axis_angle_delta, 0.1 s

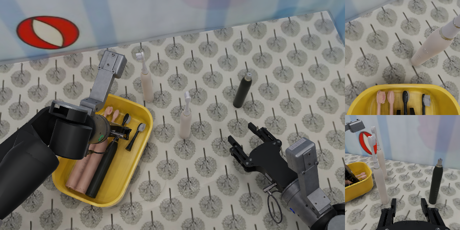R 341 -107 110, 89 38 -26, 37 -93 -7, 46. L 442 148 22, 28 -25 -93, -52 -85 7, 16. Camera 126 87 837, 37 -8 -93, -20 -98 0

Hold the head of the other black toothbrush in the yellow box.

right position: -0.7 0.5 0.1; rotation: 0.61 0.54 0.58 1.0; gripper: 4.6
left position: 0.2 -0.1 -0.3; gripper: 1.6
